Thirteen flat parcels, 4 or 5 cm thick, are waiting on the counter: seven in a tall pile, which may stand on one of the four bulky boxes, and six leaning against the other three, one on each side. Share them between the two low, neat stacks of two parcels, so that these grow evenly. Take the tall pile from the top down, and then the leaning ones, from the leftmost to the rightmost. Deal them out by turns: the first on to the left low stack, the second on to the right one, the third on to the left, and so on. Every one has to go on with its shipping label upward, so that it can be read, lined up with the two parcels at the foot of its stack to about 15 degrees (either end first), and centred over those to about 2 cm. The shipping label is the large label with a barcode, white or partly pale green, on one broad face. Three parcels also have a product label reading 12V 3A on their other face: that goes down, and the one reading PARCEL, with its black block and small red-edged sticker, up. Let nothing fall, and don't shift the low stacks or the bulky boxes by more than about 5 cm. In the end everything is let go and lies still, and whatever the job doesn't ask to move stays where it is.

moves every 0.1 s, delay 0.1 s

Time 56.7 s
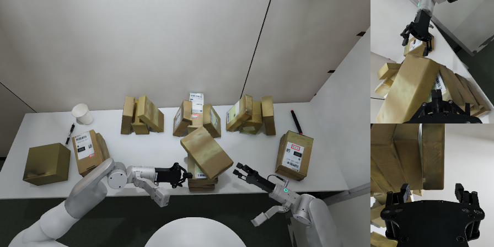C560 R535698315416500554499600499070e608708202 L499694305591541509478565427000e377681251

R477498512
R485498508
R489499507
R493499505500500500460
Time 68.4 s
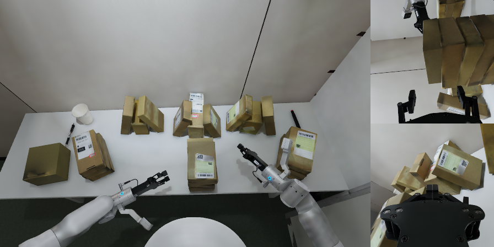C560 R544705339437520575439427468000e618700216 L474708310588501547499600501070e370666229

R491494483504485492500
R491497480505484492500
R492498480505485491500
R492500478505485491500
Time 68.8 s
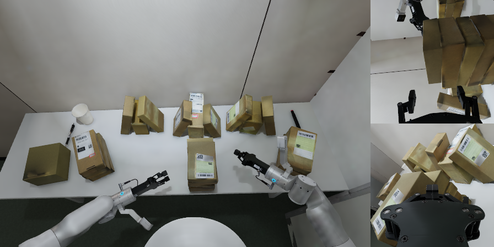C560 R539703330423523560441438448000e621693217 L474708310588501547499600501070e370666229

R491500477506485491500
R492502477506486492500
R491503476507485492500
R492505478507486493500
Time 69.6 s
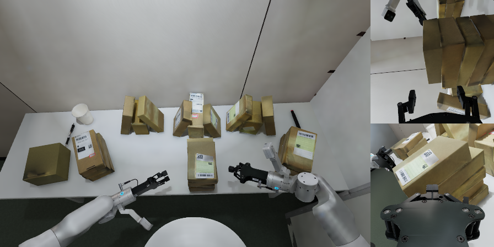C560 R532704314412532535454460420000e625683219 L474708310588501547499600501070e370666229

R498504493502496498500
R498504493502495499500
R499504494502496499500
R499503496502497498500
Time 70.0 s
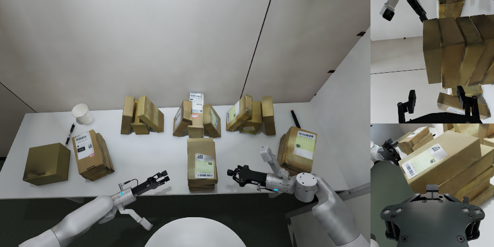C560 R531705311410532530459464416000e626681219 L474708310588501547499600501070e370666229

R499503495502497498500
R498503494503497498500
R499502497
hold
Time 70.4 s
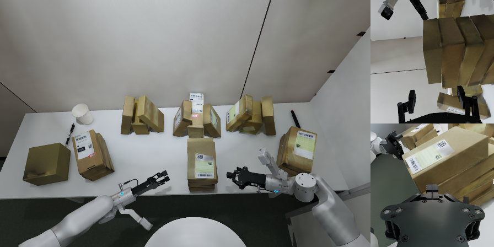C560 R530706308410534527462468413000e626681220 L474708310588501547499600501070e370666229

hold
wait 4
R489503503
R477506504
R474503499
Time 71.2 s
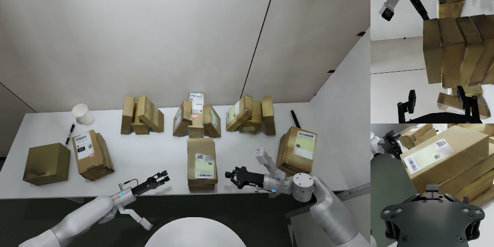C560 R528707310410535528461468414000e625682221 L474708310588501547499600501070e370666229

R478499497
R479498497
R477498496
R476498495
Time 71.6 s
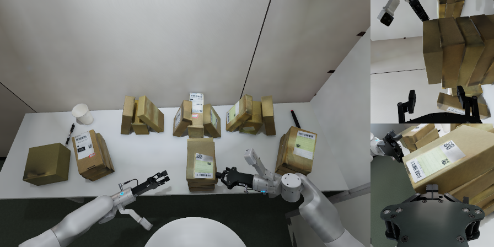C560 R518707309410534528461468414000e622691226 L474708310588501547499600501070e370666229

R476499495
R476499495
R476499495
R495497496
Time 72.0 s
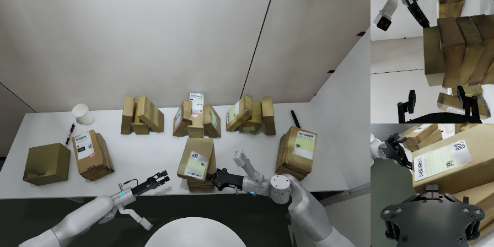C560 R508708308410534528461468414000e620696228 L474708310588501547499600501070e370666229

R513495497
R515498500
R513500500
R513498499
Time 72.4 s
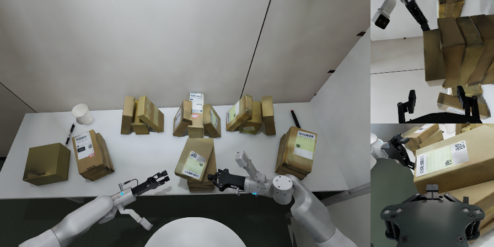C560 R513706307410534527462468413000e621693227 L474708310588501547499600501070e370666229

R514499500
R511499499
R509500499
R508500500
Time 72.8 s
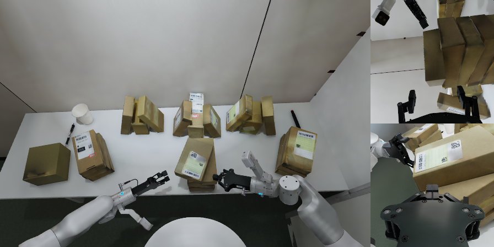C560 R517705307410534527462469413000e624688224 L474708310588501547499600501070e370666229

R507499500
R507499500
R507499499
R505500500
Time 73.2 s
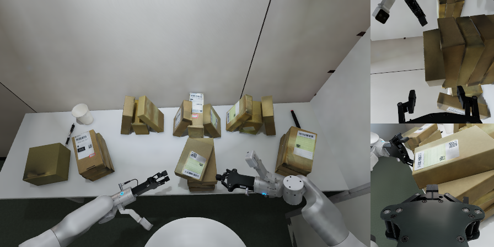C560 R520704306410534527462468413000e624685223 L474708310588501547499600501070e370666229

Re499503499
Re498505500
hold
hold
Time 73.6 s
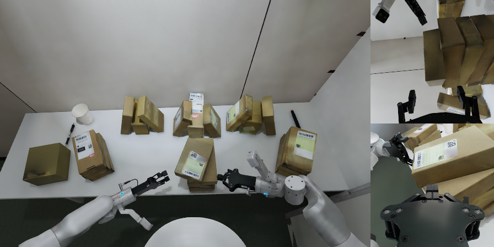C560 R521704307410534528462468413000e625685222 L474708310588501547499600501070e370666229

hold
L504500500499503499500
L507499499498506498500
L518497508500504499500
L528497516
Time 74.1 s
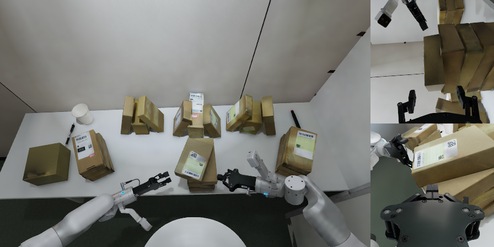C560 R521705307410534527462468413000e625685222 L478709310591501542499600498070e370670231

L533495518
L523495513
L515495509
L511497509
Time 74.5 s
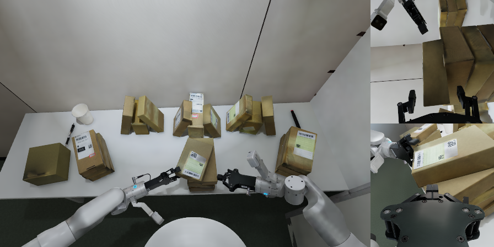C560 R521705306410534527462468413000e625685222 L488709314591501541500600499070e372680236

L506497507501499500460
L501497504501499500460
L500498502501500500460
L500499501500500500460
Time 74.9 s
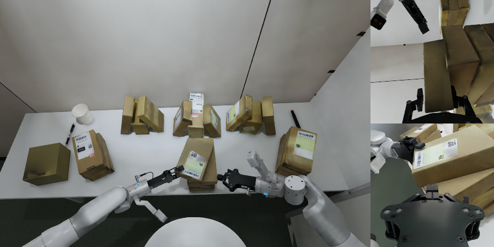C560 R521705307410534527462468413000e625685222 L490708315591500542500600499045e373682237

L500499501500500500460
L500499501500500500460
L500495501
L500491501
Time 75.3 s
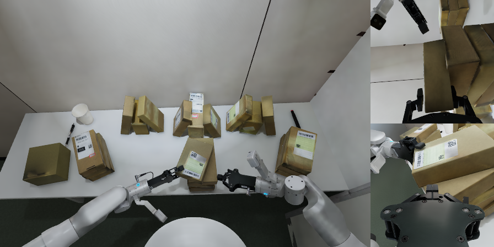C560 R521705307410534527462468413000e625685222 L490708315591501542500600499045e373681237

L500481501
L501472500
L492471501505501492490
L483476502509501485490
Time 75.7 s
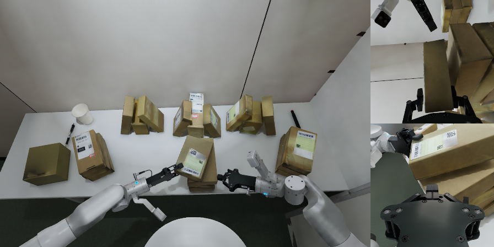C560 R521705307410534527462468413000e625685222 L489699315591495541505600501045e372679236

L472488503509499484490
L468493501508498484490
L465499499507496486490
L463502497506495488490
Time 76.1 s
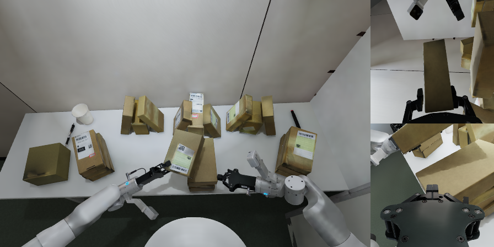C560 R521705307410534527462468413000e625685222 L476694316586469541527595515045e372680235

L469503497504496491490
L469504498504495493490
L466503497505494493490
L463504497504493493490
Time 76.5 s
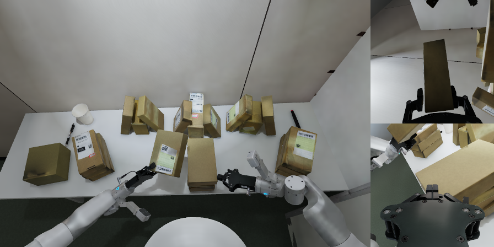C560 R521705307410534527462468413000e625685222 L462694315578456544537590524045e372679233

L478503498502496496490
L478503499502496498490
L469501499504494497490
L462503499503493498490
